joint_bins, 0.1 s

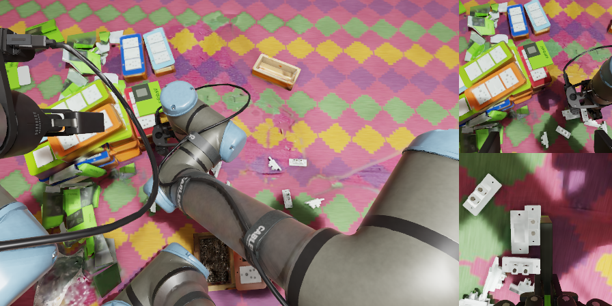R joints -39 -107 -110 -56 89 -50, 436 102 90, 0 0 -100, 98 20 0, 9. L joints -44 -48 -103 -97 71 41, 329 255 491, 50 2 -87, 2 -100 -2, 87. Camera 117 1 874, 39 1 -92, 1 -100 0

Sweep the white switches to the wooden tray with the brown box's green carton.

132 136 118 131 128 122 0 128 128 128 128 128 128 254
